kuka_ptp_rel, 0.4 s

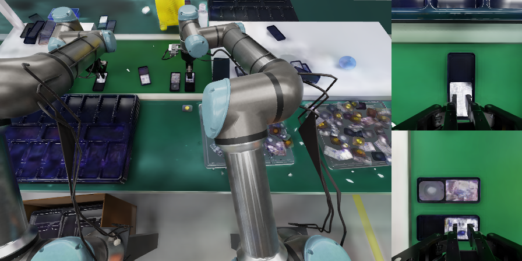R joints 104 -33 50 -107 -90 104, 771 24 20, -1 0 -100, 100 0 -1, 22. L joints 94 -39 64 -115 -90 4, 774 483 11, 0 0 -100, 0 100 0, 19. Camera 75 2 741, 46 -1 -89, 0 -100 1

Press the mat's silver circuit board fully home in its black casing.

R: PTP_REL {A1 -0.05, A2 0.18, A3 0.84, A4 -1.00, A5 0.00, A6 -0.05}
R: GRIP(19.6)
L: GRIP(19.2)
